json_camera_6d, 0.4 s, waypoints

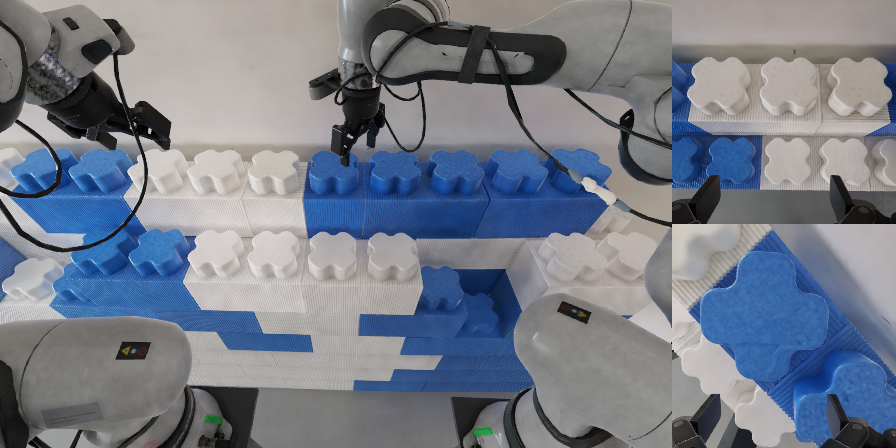R 51 -156 747, 2 66 75, 68 -56 48, 89. L -331 -133 552, 3 25 97, 100 1 -4, 90. Camera 1603, -2 -67 -74
{"right": {"position": [0.051, -0.156, 0.747], "rotation": [-0.732, -0.502, 0.461, 0.681, -0.556, 0.476], "gripper": 0.089}, "left": {"position": [-0.331, -0.133, 0.552], "rotation": [0.021, -0.969, 0.245, 0.999, 0.012, -0.038], "gripper": 0.090}}

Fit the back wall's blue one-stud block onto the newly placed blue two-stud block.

{"right": {"position": [0.034, -0.128, 0.784], "rotation": [-0.711, -0.514, 0.479, 0.703, -0.532, 0.472], "gripper": 0.089}, "left": {"position": [-0.331, -0.133, 0.552], "rotation": [0.021, -0.969, 0.245, 0.999, 0.012, -0.038], "gripper": 0.090}}
